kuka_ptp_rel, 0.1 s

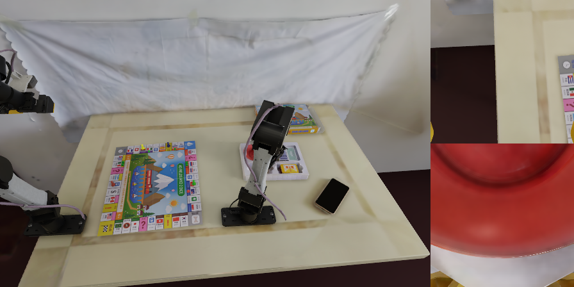R joints -29 99 55 -46 1 -74, 244 -484 18, -1 -1 -100, 71 -70 0, 39. L joints 12 76 99 -83 7 11, 275 390 328, 52 0 -85, -1 -100 0, 94. Camera -437 -198 863, 70 -4 -72, -5 -100 1

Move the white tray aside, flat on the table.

R: PTP_REL {A1 0.02, A2 0.00, A3 0.07, A4 -0.04, A5 0.01, A6 0.03}
R: GRIP(32.8)
